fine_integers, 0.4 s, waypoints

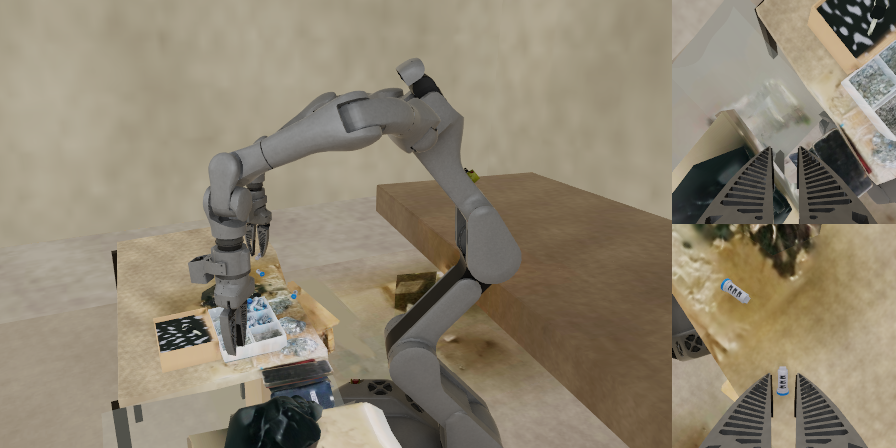R 504 -318 28, 0 0 -100, 95 -31 0, 30. L 446 494 146, 0 0 -100, -31 -95 0, 32. Base. Camera 221 1646 855, 0 -94 -34, -100 0 0
50371,-31842,2845,25419,18444,-1,2971,44572,49376,14611,31001,-4964,-13,3160,0,0,0

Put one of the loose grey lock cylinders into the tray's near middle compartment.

50346,-31656,2515,25405,18501,25,2531,44570,49352,14615,30995,-4956,-11,3227,0,0,1
